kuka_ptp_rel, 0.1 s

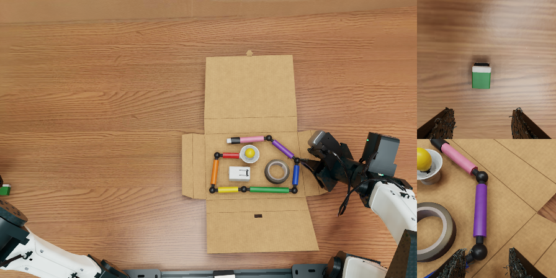R joints -15 79 27 -9 -42 -53, 285 -213 58, 53 55 -65, 74 -67 4, 28. L joints 53 117 93 -66 1 53, 236 555 78, 0 -1 -100, -1 -100 1, 38. Camera 20 33 895, 36 0 -93, -3 -100 -1

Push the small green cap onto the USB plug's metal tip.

R: PTP_REL {A1 0.02, A2 0.15, A3 0.05, A4 -0.05, A5 0.01, A6 0.02}
R: GRIP(27.5)
L: GRIP(38.5)
